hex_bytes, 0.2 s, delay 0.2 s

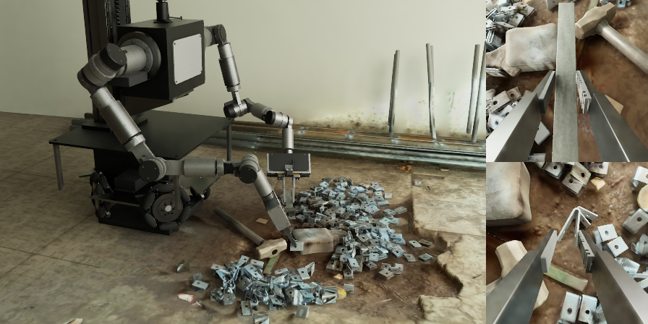R 158 832 1546, 45 89 6, 13 0 -99, 24. L 168 807 1809, -1 78 -63, -100 -1 0, 24. Camera 910, 0 34 94, 100 0 0

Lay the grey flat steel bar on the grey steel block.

7F97FD8018028007FEFFF8F77278C78987FD76BFFF
